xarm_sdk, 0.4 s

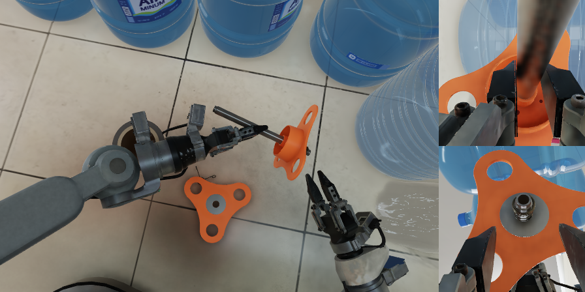R 417 -132 182, 68 73 5, -12 17 -98, 45. L 460 5 201, 67 -72 -19, 9 -17 98, 16. Camera 290 28 772, 18 7 -98, 41 -91 1
right.set_servo_cartesian([417.2, -132.4, 182.4, -87.3, 11.9, -42.4])
right.set_gripper_position(379)
left.set_servo_cartesian([459.9, 4.6, 201.2, 100.8, -2.9, 42.1])
left.set_gripper_position(131)

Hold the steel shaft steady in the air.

right.set_servo_cartesian([433.0, -116.3, 183.1, -87.5, 11.7, -42.4])
right.set_gripper_position(375)
left.set_servo_cartesian([459.9, 4.7, 201.2, 100.7, -2.9, 42.3])
left.set_gripper_position(4)
